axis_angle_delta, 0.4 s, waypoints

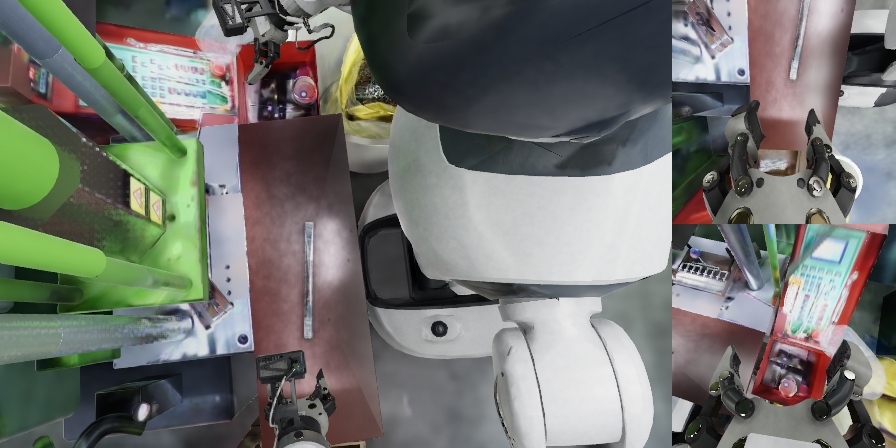R 357 -344 143, 77 22 -60, 28 -96 1, 121. L 286 255 131, 5 -51 -86, -100 -6 -3, 58. Camera 217 159 937, -2 -20 -98, -100 10 0

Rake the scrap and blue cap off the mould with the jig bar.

left position: -1.2 -5.6 -7.8; rotation: 0.33 0.15 -0.93 9.3; gripper: 5.0
